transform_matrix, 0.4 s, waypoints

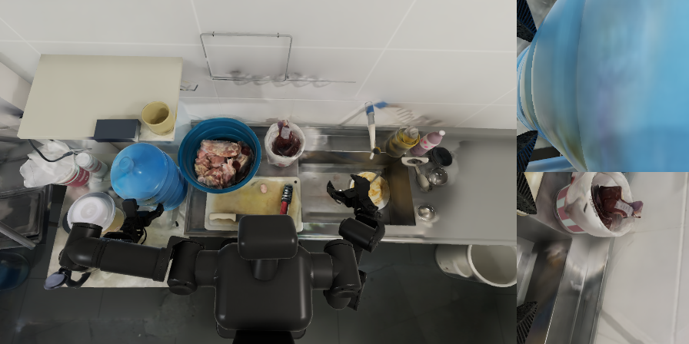R 375 -327 369, 78 23 -58, 29 -96 1, 95. L 277 546 202, 67 4 -74, 7 -100 1, 95. Camera 41 12 1506, 29 1 -96, 1 -100 0
right matrix: 0.556 0.289 0.780 0.375 0.174 -0.957 0.231 -0.327 0.813 0.007 -0.582 0.369; gripper: 0.095
left matrix: 0.740 0.067 0.670 0.277 0.058 -0.998 0.036 0.546 0.670 0.012 -0.742 0.202; gripper: 0.095

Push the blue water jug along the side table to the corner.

left matrix: 0.745 0.059 0.664 0.286 0.045 -0.998 0.038 0.549 0.665 0.001 -0.747 0.196
